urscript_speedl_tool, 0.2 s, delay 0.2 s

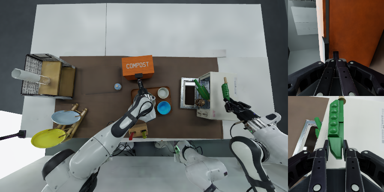R 553 595 30, -8 70 71, 99 0 11, 28. L -43 714 208, -26 34 90, 9 94 -33, 0. Camera 874, 0 100 9, 100 0 0

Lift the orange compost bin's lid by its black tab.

speedl(in_tool([0.000, 0.000, 0.000, 0.00, 0.00, 0.00]), a=5) # right
rq_move(255) # right
speedl(in_tool([0.017, -0.181, 0.045, 0.00, 0.00, 0.00]), a=5) # left
rq_move(254) # left
